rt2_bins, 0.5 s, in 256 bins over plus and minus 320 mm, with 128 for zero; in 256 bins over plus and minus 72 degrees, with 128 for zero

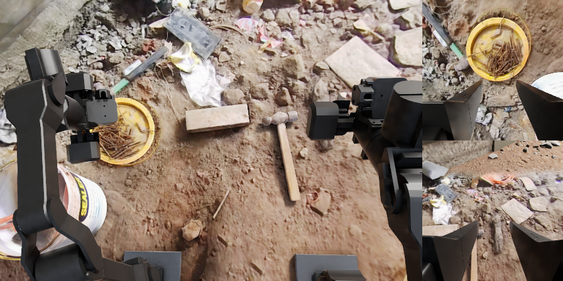R 349 -205 301, 77 1 -64, 1 -100 0, 44. L 357 333 168, 18 9 -98, -97 -13 -19, 48. Camera 126 4 836, 27 8 -96, 2 -100 -7

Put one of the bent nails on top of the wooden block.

0 128 128 128 128 128 128 126 134 117 88 131 134 111 115
